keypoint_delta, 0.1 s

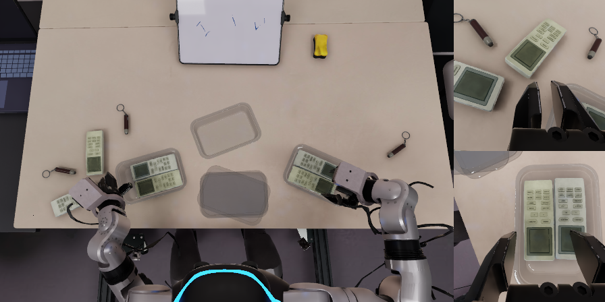R 233 772 80, -55 80 22, 39 1 92, 53. L -323 790 98, -40 59 70, 76 -20 61, 14. Camera 846, -2 98 21, 100 2 0

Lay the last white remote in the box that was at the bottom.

R500500500498500496502500504 L497494516469516472484513469
